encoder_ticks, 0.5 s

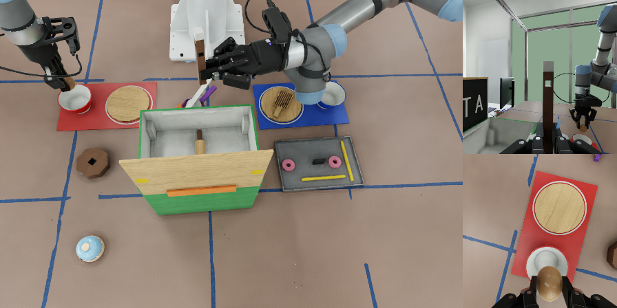R joints 31 -98 125 -78 109 -38, 295 -395 122, 0 -1 -100, 97 25 0, 40. L joints -27 -124 -79 -202 -94 -17, 413 -6 298, 25 -97 0, -97 -25 0, 16. Camera 844 2 810, -41 7 -91, 6 100 4
2404,934,3475,1165,3293,1613,40,1741,641,1154,-251,982,1850,16

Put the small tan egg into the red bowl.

2369,954,3371,1257,3271,1641,0,1741,641,1154,-251,982,1850,0
